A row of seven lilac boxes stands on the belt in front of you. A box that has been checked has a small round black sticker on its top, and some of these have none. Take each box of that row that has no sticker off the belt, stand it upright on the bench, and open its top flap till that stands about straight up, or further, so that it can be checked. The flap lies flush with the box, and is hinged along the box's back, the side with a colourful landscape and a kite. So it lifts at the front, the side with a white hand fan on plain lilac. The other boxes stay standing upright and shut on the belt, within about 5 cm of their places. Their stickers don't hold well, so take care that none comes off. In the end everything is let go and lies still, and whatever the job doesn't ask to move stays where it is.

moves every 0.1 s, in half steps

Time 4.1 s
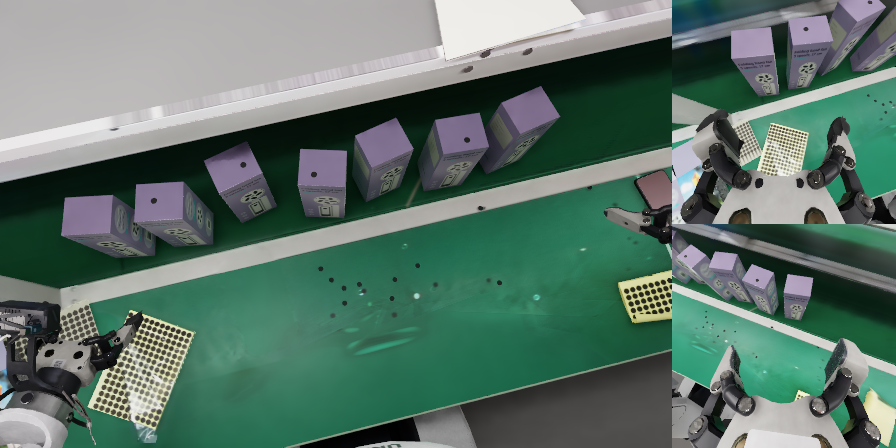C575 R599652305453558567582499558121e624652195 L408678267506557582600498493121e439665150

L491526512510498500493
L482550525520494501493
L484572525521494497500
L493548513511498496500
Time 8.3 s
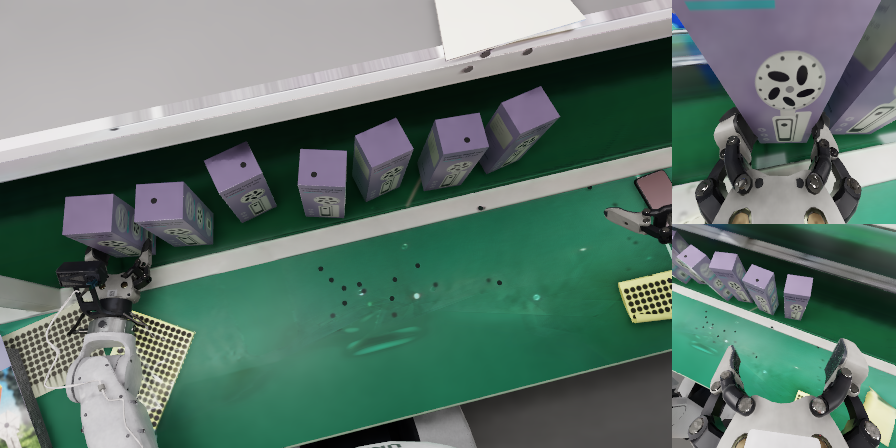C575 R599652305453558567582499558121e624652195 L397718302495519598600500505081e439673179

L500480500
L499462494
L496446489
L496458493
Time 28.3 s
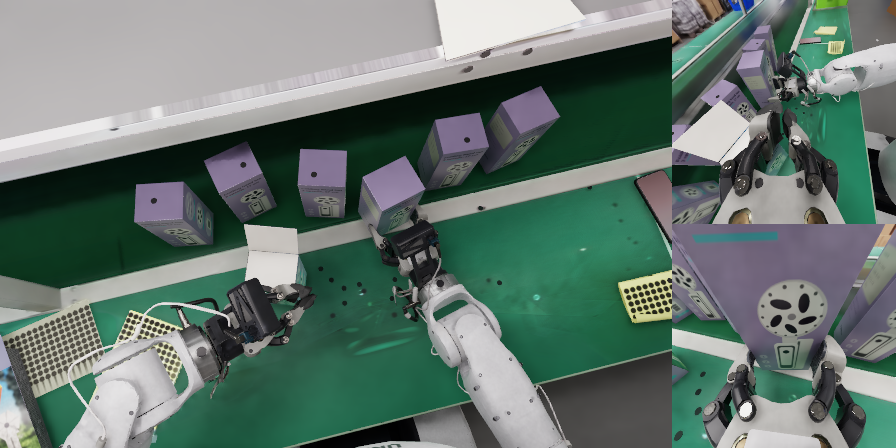C575 R521709310455516588589499546081e582674187 L490669270584527547546510412000e405656168

R491504449500494500490 L530506503500500500500
R490500436500494500490 L537512507499498506500e510512519
R488506421498492500490 L549512503499498506500e517518523
R490506446 L533504500
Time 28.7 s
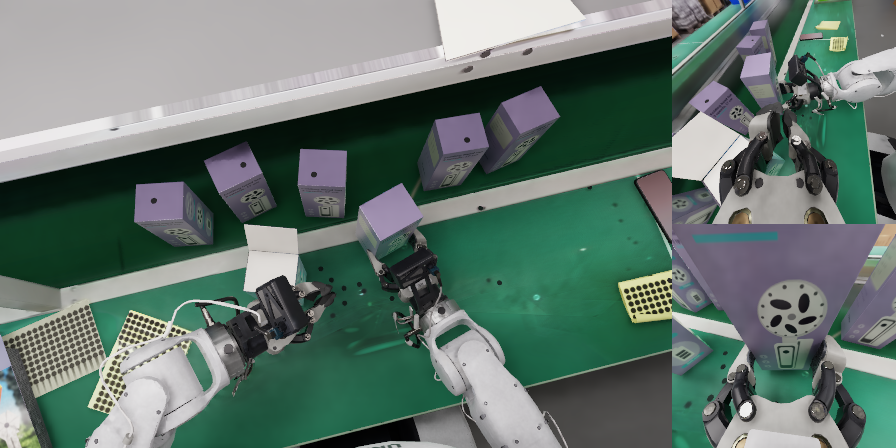C575 R519709299452516586587499549081e586671179 L497672271582530548547511412000e408659171

R493508451498496500490 L537504500496500507500
R492506447500494500490 L540510505495498513500
R489508442500494500490 L547502503496500509500
R493506459 L532502503497500505500
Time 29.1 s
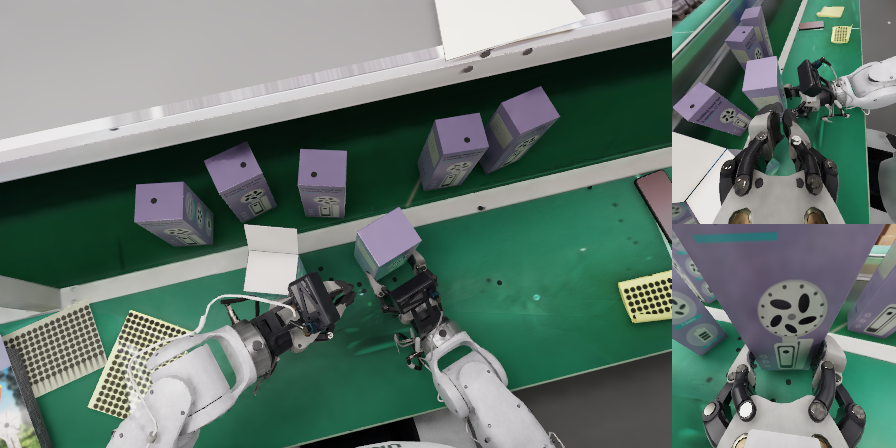C575 R519710290450516585586499551081e588668174 L503675271579538548547511412000e412663175

R495510478 L526500502499500506500
R496512493 L524504504498500508500
R497514495 L524502502496500507500
R497510497 L520500503497498505500
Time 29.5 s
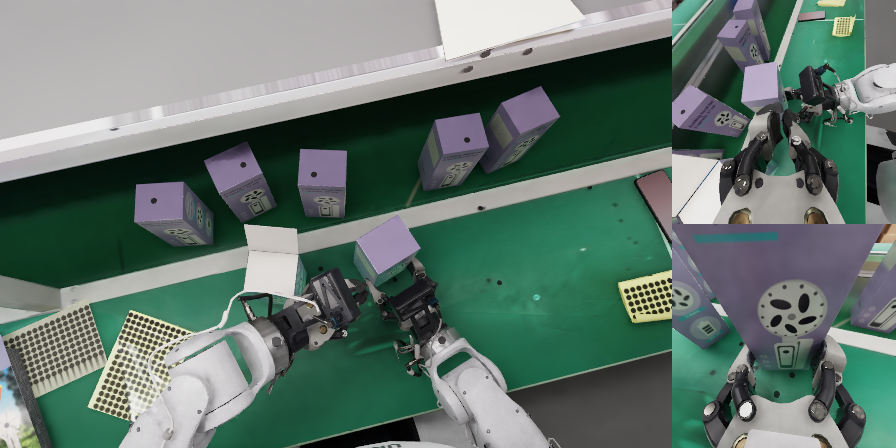C575 R518712287449516585586499551081e588667173 L508676272577544547547512412000e415665179

R496508499 L518500502499500504500
R496506499 L514500501499500504500
R496504499 L510500502
R494504499 L510500502500498502500
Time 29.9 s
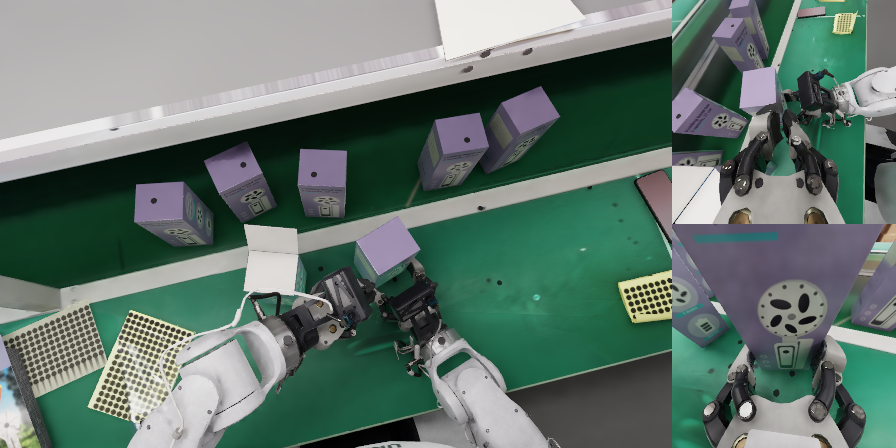C575 R519713287449516585586499552081e588667173 L510676272576546546546512412000e417666181

R494506499 L510502502499498504500
R496506499 L510502500
R496506499 L508498502
R496506499
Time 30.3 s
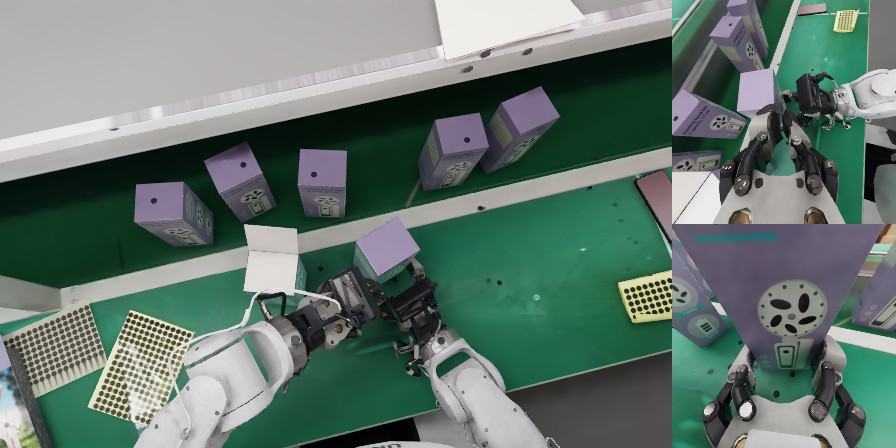C575 R518713287449515585586499552081e588667173 L512677272575547546546513412000e419667182

R496506499
R497506497
R497504497
R497504497
R497504497
R497504497
R499504498
R499504498
R499504498
R499504498
R499504498
R499504498
R499504498
R499504498 L519512507
L538524513498502501500
L544522514
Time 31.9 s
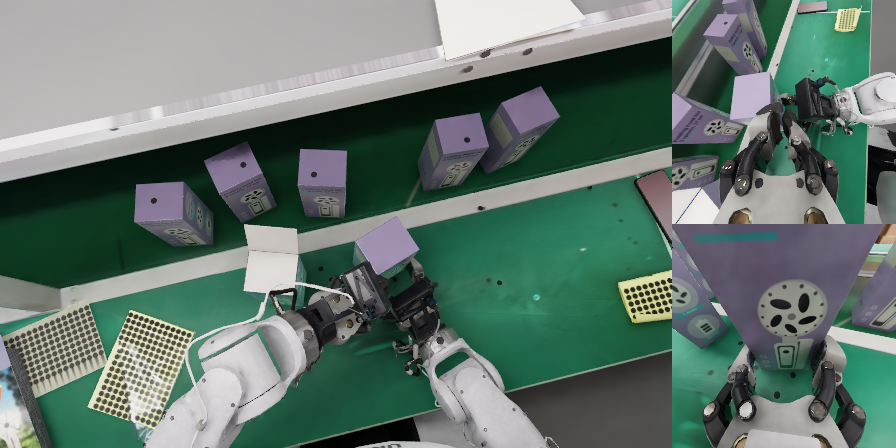C575 R518713288449515585586499551081e588667174 L517680274575548546546512412000e422668184

L535514518
L519506517
L507502516
L499498514
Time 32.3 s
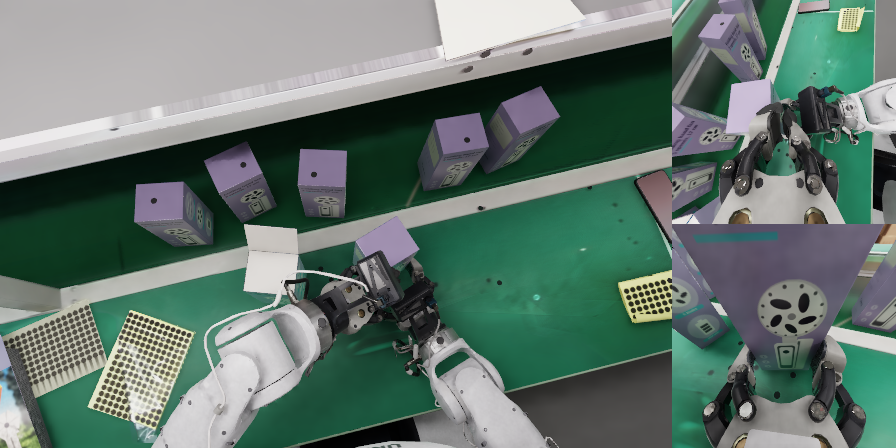C575 R518713288449515585586499551081e588667174 L520681277575549546546512412000e425669188

L496496509
L496492507
L494486507
L494476509
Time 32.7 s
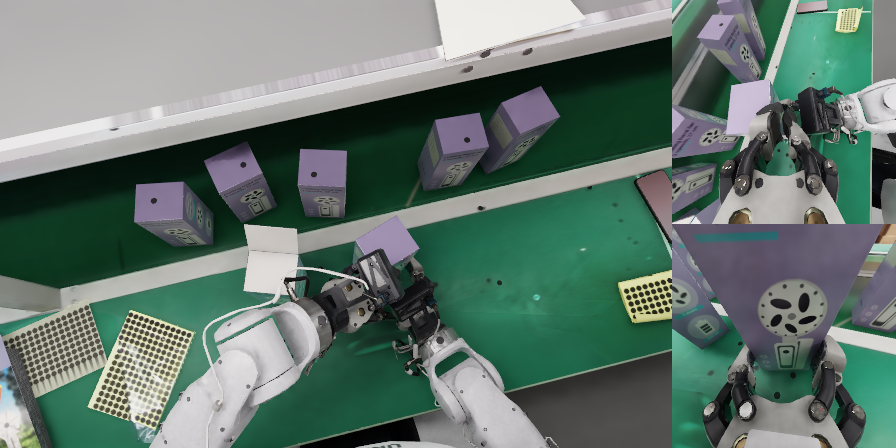C575 R518713288449515585586499551081e588667174 L520680277575549544545511411000e425669189

R500504498 L493470511
R500504498 L492466515
R500504498 L490462516
R500504498 L487460522
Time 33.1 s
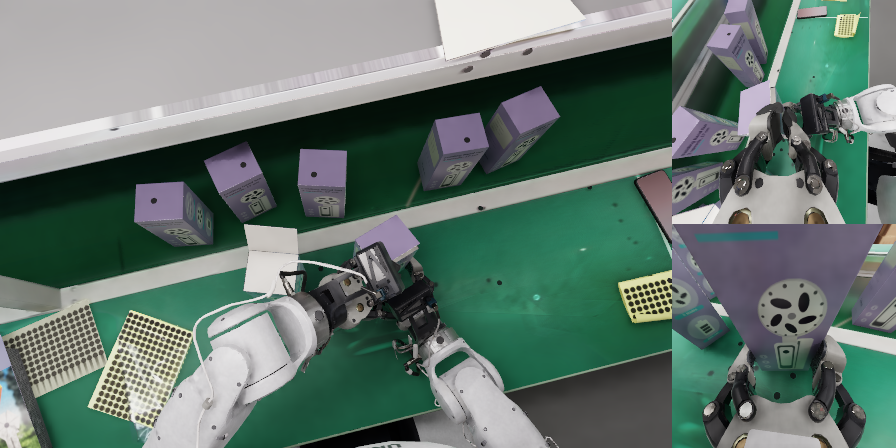C575 R518713288449515585586499551081e588667174 L519675278575549544545511411000e426669192

R500504498 L484460525
R501504496 L481464530
R501504496 L480466534
R501504496 L477474538
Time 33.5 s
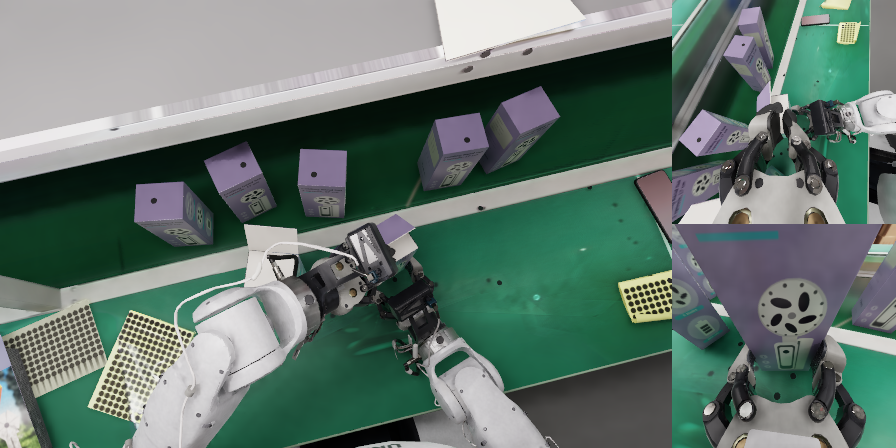C575 R518713288449515585586499551081e588667174 L516668283575548545545511412000e426668197

R501504496 L474480541e503496523
R501504496 L472486541e503496521
R501504496 L474488541
R501504496 L474496539
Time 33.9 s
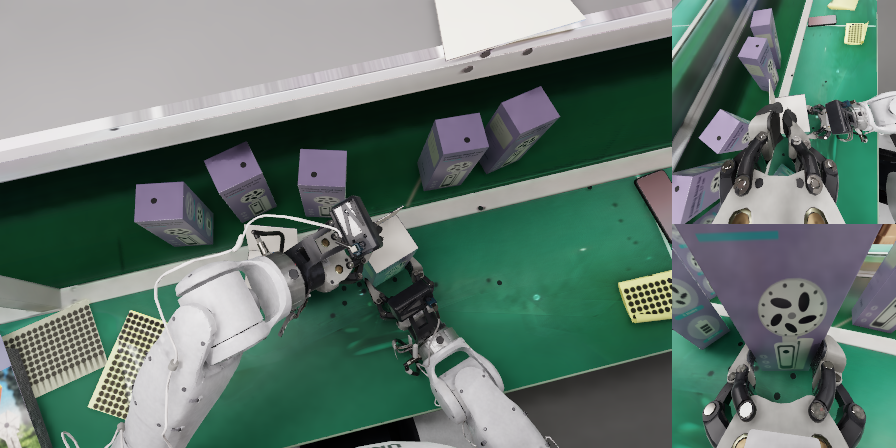C575 R518713288449515585586499551081e588667174 L512665291575548545546512412000e426667202

R501504496 L477500536
R500504498 L481502528
R500504498 L485502521
R501504496 L503486495
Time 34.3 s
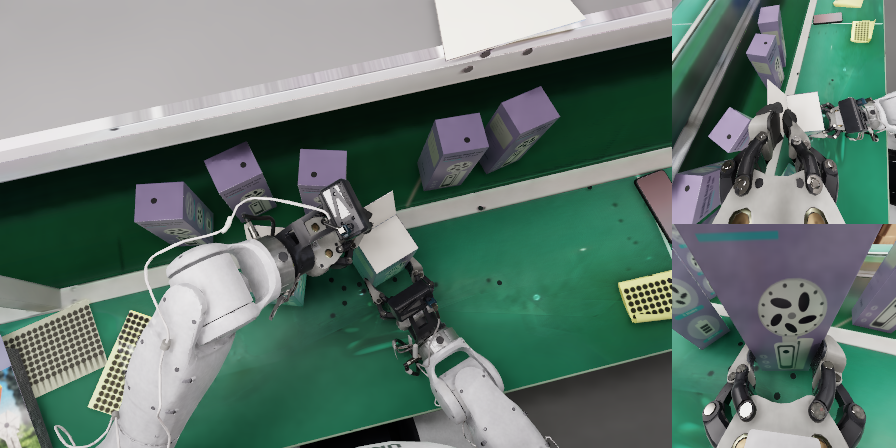C575 R518713288449515585586499551081e588667174 L509666295575549545546512412000e425666204

R501504496 L521470472
R500504498 L520474474
R500504498 L511488488
R501504496
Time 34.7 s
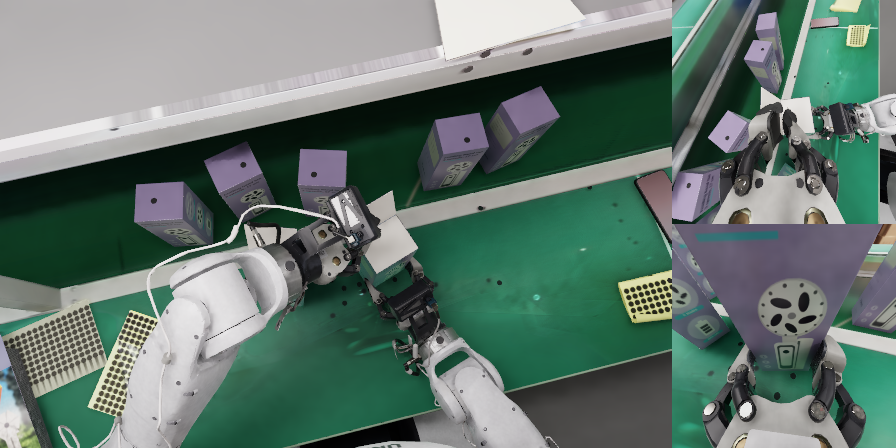C575 R518713288449515585586499551081e588667174 L511662292575548546546512412000e426666204

R501504496
R500504498
R500504498
R500504498
R500504498
R500504498
R500504498
R500504498
R500504498
R500504498
R500504498498498500521
R500504498498498500521
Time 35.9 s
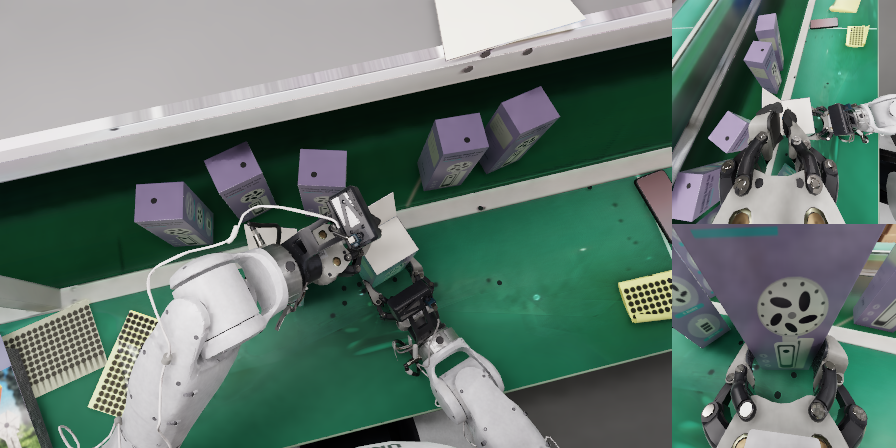C575 R518714287449516584585499552091e588667174 L512662292575548546546512412000e426666204

R500500498500500500515
R501490502
R501492502
R501494502
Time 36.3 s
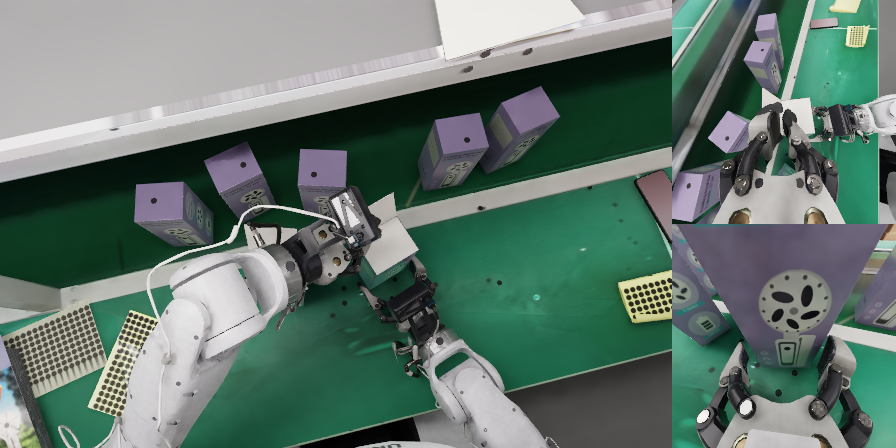C575 R518715287449516584585499552100e588667173 L512662292575548546546512412000e426666204

R501496502
R521496480
R543498459
R548504452
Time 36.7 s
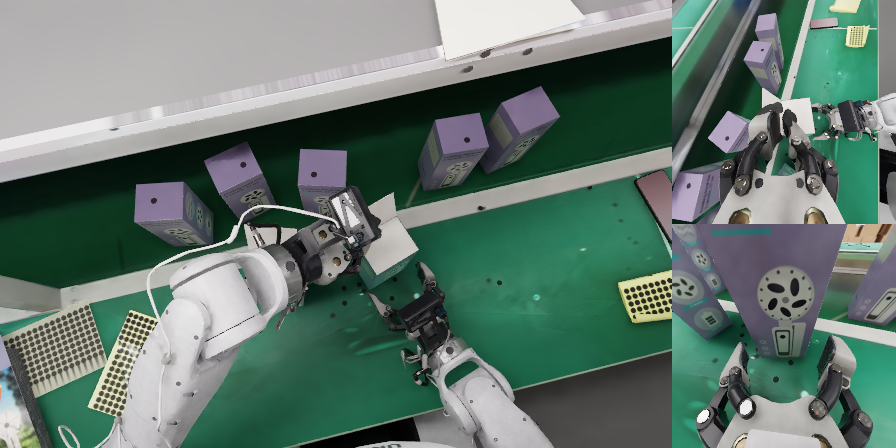C575 R523714282449516585586499552100e591664171 L512662292575548546546512412000e426666204

R552500488
R559496522
R567490540
R543494528
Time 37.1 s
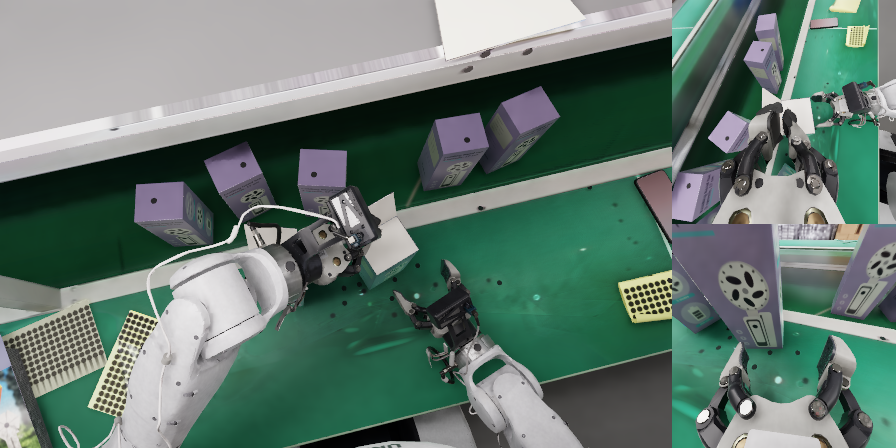C575 R534713285449516584586500552100e597662171 L512662292575548546546512412000e426666204

R540496532
R548498540
R562498551500504498500
R541498534
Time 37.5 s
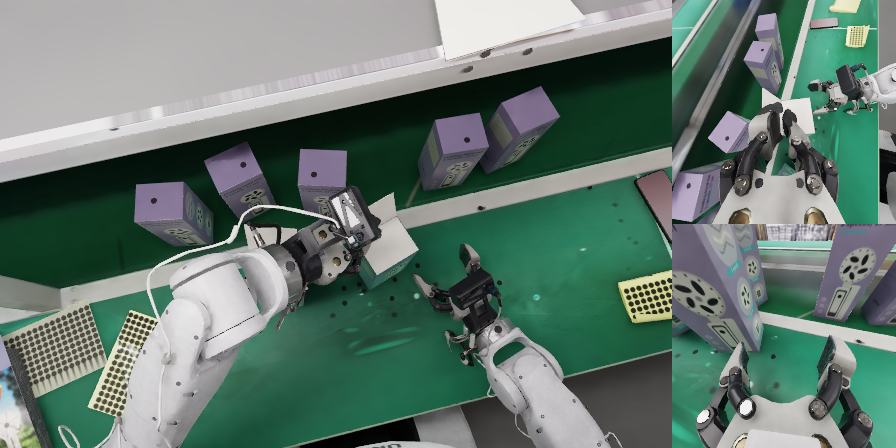C575 R543712292450516585586500551100e600662175 L512662292575548546546512412000e426666204

R539500536
R547502544500502500500
R559500555500506498500
R538500538
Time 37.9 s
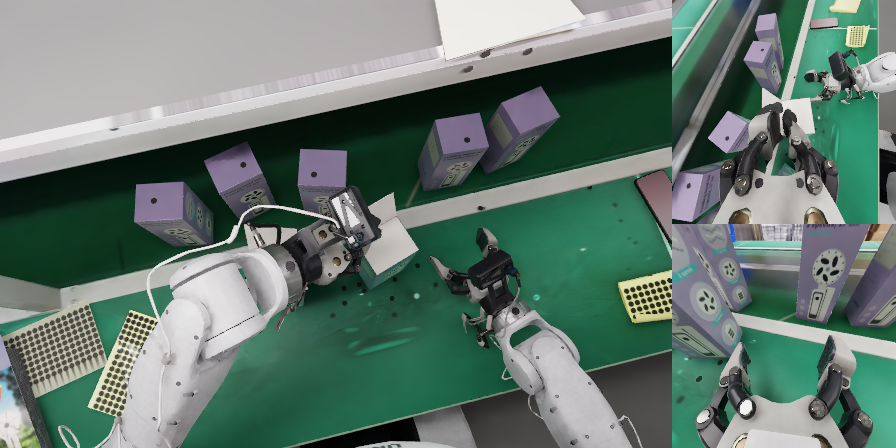C575 R551713299452516586587500549100e602664178 L512662292575548546546512412000e426666204

R538500538
R547502546500502500500
R559502557502506499500
R538500538
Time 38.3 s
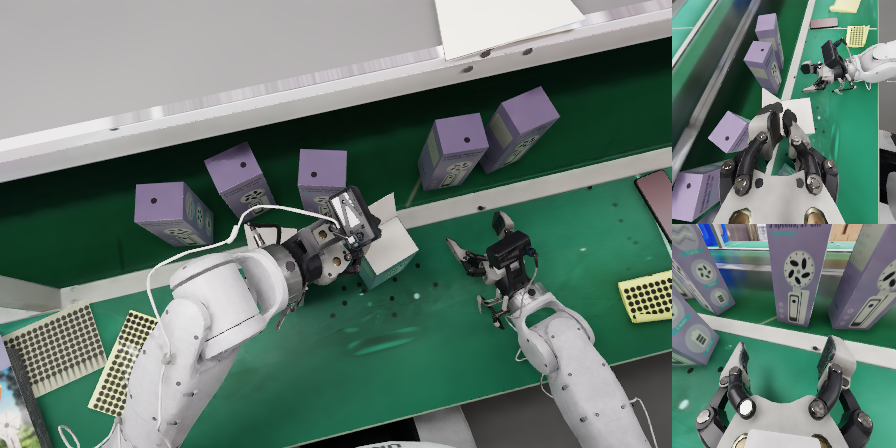C575 R560713308454516587588500547100e604665185 L512662292575548546546512412000e426666204

R538500538
R547500546500504500500
R561498557500506498500
R538498538
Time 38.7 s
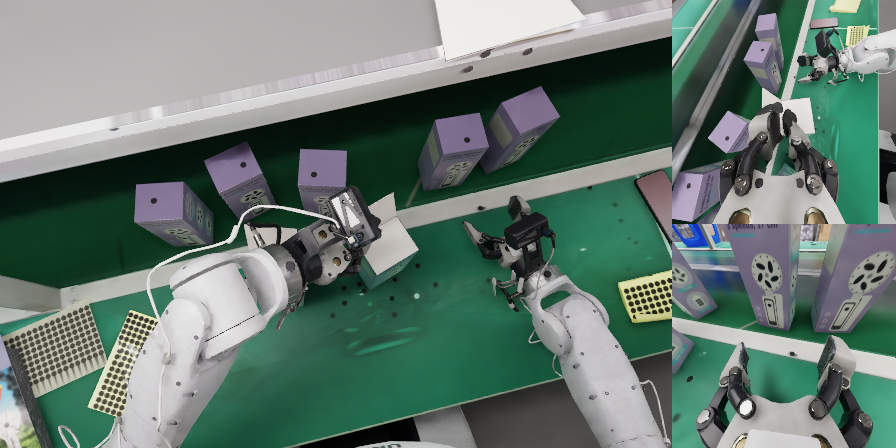C575 R569713316456516588589500545100e605666191 L512662292575548546546512412000e426666204

R540498538500504498500
R547500546
R556498552502504500500
R540498538
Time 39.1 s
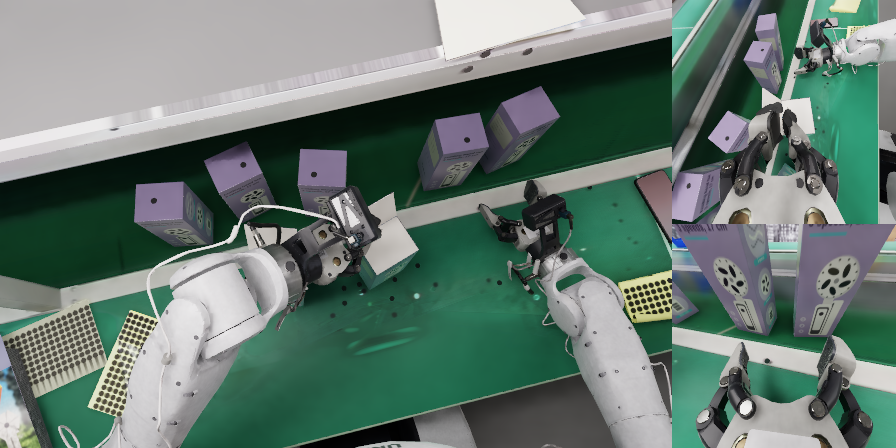C575 R577714324457516589590500543100e607667197 L512662292575548546546512412000e426666204

R532500532500504500500
R530498530
R530496530
R525498524
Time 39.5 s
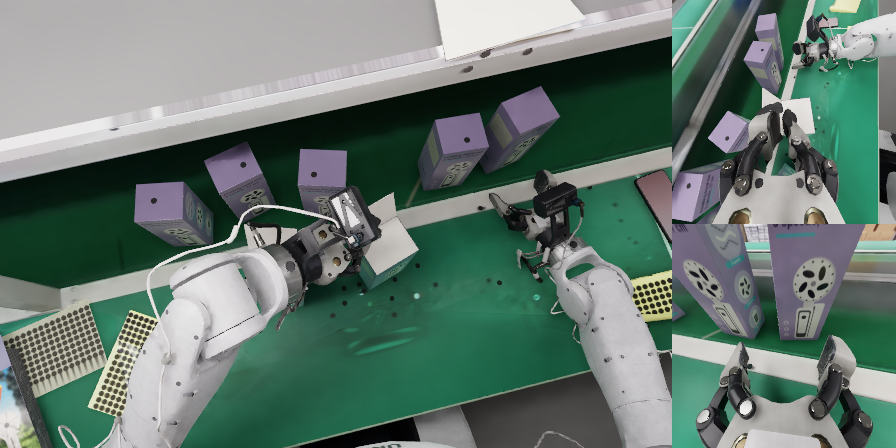C575 R582714329459517590591500542100e607667202 L512662292575548546546512412000e426666204

R520498519502502499500
R515498516
R511498513
R510498511
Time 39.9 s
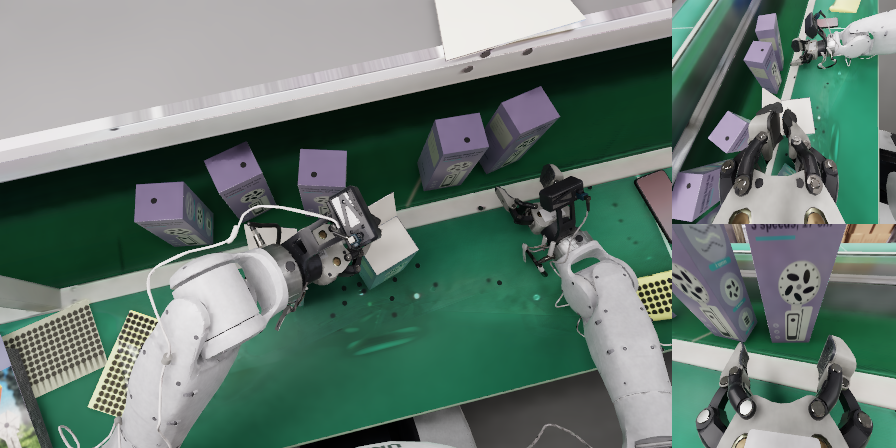C575 R586714332460516590591499541100e608668204 L512662292575548546546512412000e426666204

R508498510500502500500
R506500510
R508500510
R506500508
